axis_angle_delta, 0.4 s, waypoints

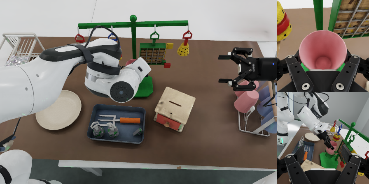R 382 -258 374, 13 98 -17, 97 -9 24, 84. L 536 39 179, 78 -6 -62, -8 -100 0, 77. Camera -14 -2 856, 52 2 -85, 3 -100 0

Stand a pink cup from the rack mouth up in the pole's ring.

right rotation: 0.57 0.74 -0.36 0.1
left position: 0.7 -0.4 -1.9; rotation: 0.74 -0.46 -0.49 0.5; gripper: 3.8
